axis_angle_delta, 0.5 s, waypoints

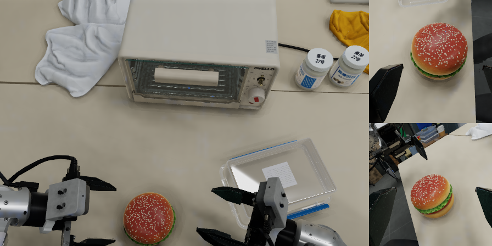R 205 -54 115, 31 95 -10, 84 -32 -44, 81. L 199 116 96, 7 -81 -58, -99 -10 2, 82. Camera 92 -13 654, 45 1 -89, 3 -100 0

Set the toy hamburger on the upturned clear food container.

right position: 0.3 3.3 -1.7; rotation: -0.73 -0.33 0.59 36.2
left position: 0.2 0.2 -0.1; rotation: 0.64 0.23 0.73 0.9; gripper: 8.1
